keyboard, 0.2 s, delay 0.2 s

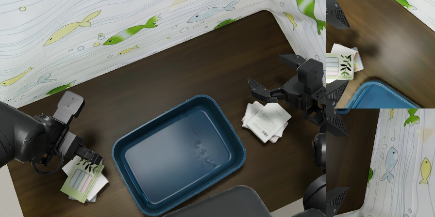R 275 890 347, -48 58 66, 80 -1 59, 108. L -233 931 118, 2 100 0, 89 -2 -46, 108. Camera 1032, 0 97 24, 100 0 0

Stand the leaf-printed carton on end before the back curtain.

L> d9 r6 s12 k5 j2
